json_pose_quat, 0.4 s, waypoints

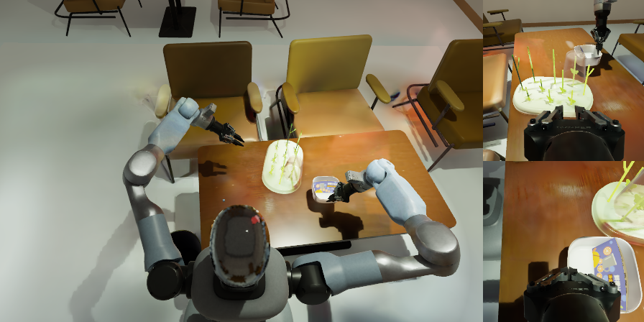R 389 -403 88, 5 41 -91, 100 -1 5, 2. L 617 -14 219, -12 -78 -61, -99 15 0, 22. Camera -174 7 1234, 56 -1 -83, 0 -100 1
{"right": {"position": [0.389, -0.403, 0.088], "rotation": [0.132, -0.690, -0.693, -0.165], "gripper": 0.002}, "left": {"position": [0.617, -0.014, 0.219], "rotation": [0.335, 0.585, -0.681, 0.286], "gripper": 0.022}}

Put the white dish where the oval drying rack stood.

{"right": {"position": [0.472, -0.409, 0.075], "rotation": [0.120, -0.728, -0.654, -0.168], "gripper": 0.000}, "left": {"position": [0.616, -0.014, 0.219]}}
